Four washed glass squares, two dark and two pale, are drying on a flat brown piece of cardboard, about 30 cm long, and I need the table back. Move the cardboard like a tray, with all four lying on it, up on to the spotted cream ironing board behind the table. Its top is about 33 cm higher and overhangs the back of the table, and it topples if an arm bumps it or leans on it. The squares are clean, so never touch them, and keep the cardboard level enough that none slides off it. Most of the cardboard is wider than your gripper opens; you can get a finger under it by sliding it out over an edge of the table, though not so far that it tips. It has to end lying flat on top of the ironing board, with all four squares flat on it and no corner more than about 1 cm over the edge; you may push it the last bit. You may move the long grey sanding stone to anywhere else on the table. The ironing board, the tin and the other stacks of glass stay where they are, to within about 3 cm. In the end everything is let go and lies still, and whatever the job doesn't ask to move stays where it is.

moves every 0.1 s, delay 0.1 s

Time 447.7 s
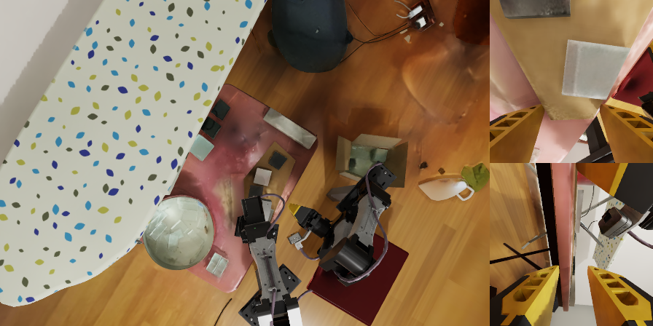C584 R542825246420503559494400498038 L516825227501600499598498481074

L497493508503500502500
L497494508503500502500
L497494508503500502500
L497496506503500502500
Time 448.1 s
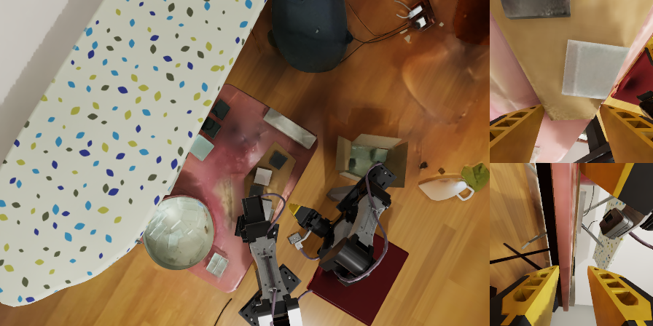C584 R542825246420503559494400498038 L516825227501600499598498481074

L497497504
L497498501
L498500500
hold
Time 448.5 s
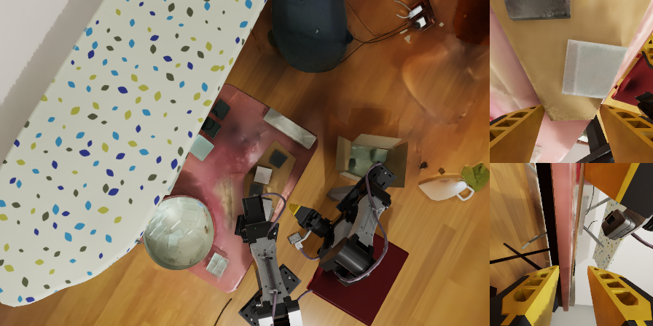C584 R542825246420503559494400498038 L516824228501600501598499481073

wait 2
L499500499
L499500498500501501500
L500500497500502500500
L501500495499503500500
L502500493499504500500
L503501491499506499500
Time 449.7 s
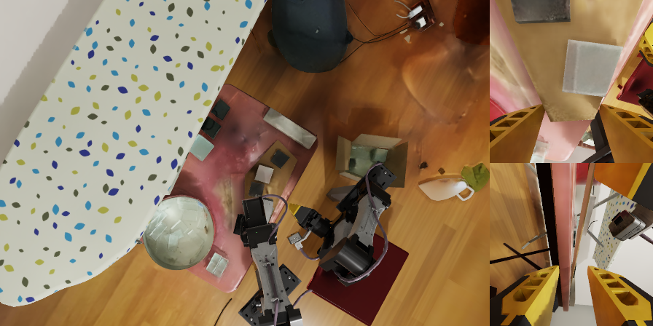C584 R542825246420503559494400498038 L515820229498600506597504474070

L506510475494510498504
L506511477494508498500
L500500500500500500504
L500500500500500500500
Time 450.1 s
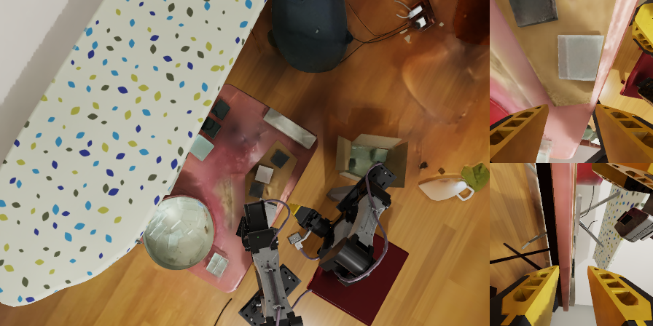C584 R542825246420503559494400498038 L516820227498600506594504466061

hold
L501502496498500499514
L501503496
L501503497498500499493
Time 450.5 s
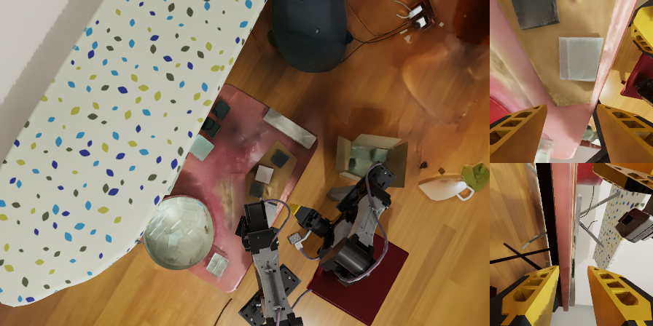C584 R542825246420503559494400498038 L516819227498600507594505466069

L501503497498500499487
L501503496498500499493
L501502497
L501502497
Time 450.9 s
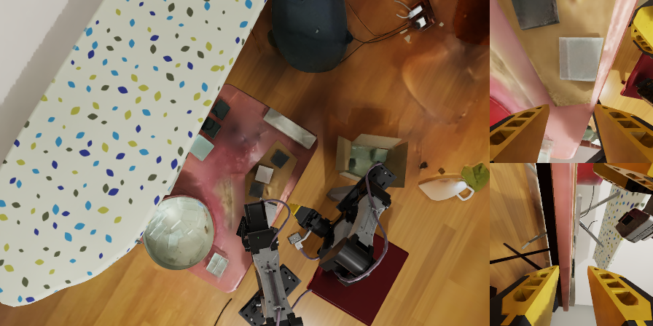C584 R542825246420503559494400498038 L516819227498600507594505466059

L500498500
L499493503498501499500
L496480513496503499510
L495470522495506498510
L498469536495510497513
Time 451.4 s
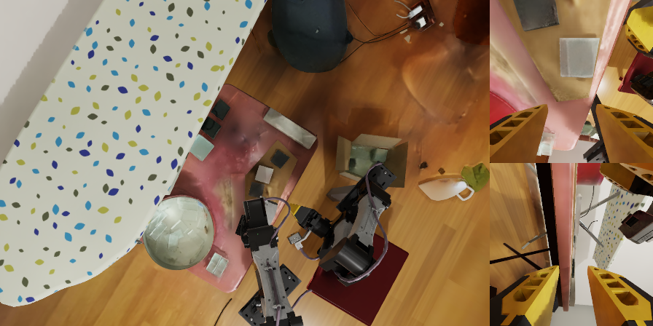C584 R542825246420503559494400498038 L515815228498600502593502464066

L501471544495513496508
L506483546496515494509
L512492545497516494505
L515498537497515493500
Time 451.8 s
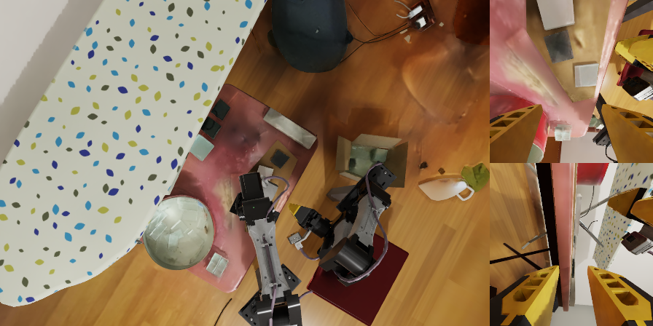C584 R542825246420504559494400498038 L514805242500600496589498454080

L518501536497515493505
L518502538497515493505
L518504538497515493500
L519505538497516493500
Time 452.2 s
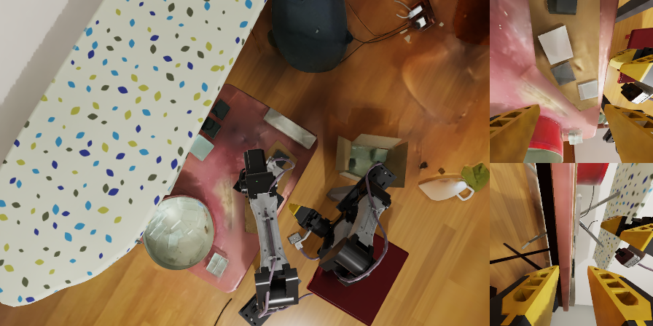C584 R542825246420504559494400498038 L518804255504600492581492442086

L519506538497516493500
L519506539497515493500
L519511538497515493508
L519515537497515493508
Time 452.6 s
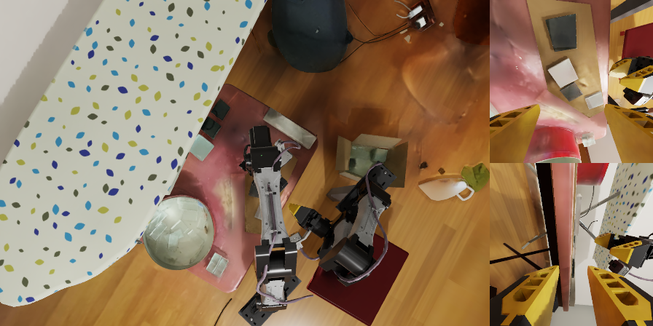C584 R542825246420503559495400498038 L522805268507599487571486430088

L518517533497514493500
L515515521497510494500
L512518513498507495500
L509519508499505496500
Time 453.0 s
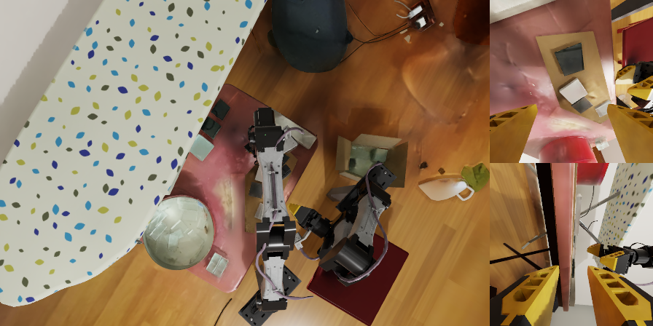C584 R542825246420504559495400498038 L525808278508598484561482423093

L509522506499504496500
L509522505498503496500
L509521504498503496500
L509520503498502497500
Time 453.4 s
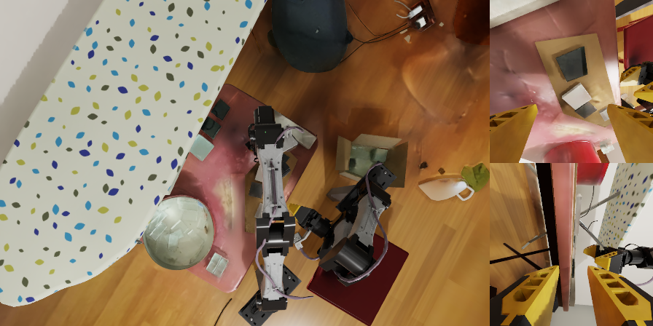C584 R542825246420504559494400498038 L526812279509598482558481421093

L509518503499502497500
L509517501498501497500
L508519499497501497500
L507520498497501497500
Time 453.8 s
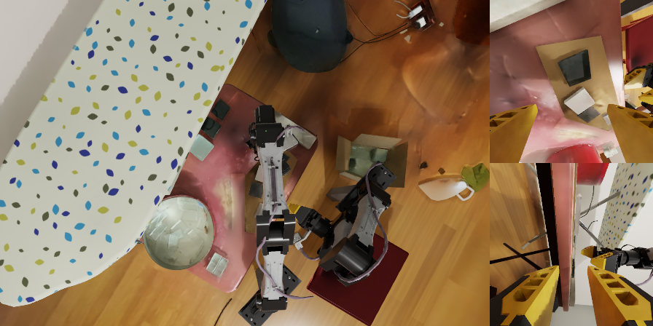C584 R542825246420504559495400498038 L526814281509598483558481420093

L507518497497501497500
L507516494496501497500
L507516494496501497500
L508515494496501497500
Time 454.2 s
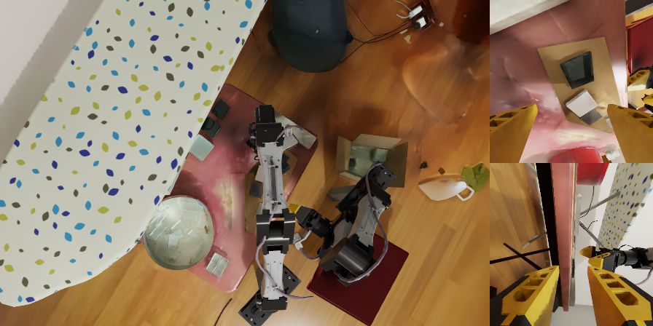C584 R542825246420504559495400498038 L526815281509598484557482420093

L507515494496501497500
L507514494496500497500
L507512495497500497500
L505508497
